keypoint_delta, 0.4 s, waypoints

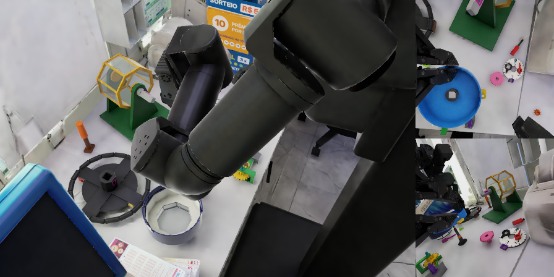R 90 677 765, -88 30 -36, 40 88 -25, 24. L -60 719 656, 5 98 17, 95 1 -31, 5. Camera 847, 0 77 64, 100 0 0

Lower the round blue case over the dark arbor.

R500500500502504499498496501 L501513500497501501507501498
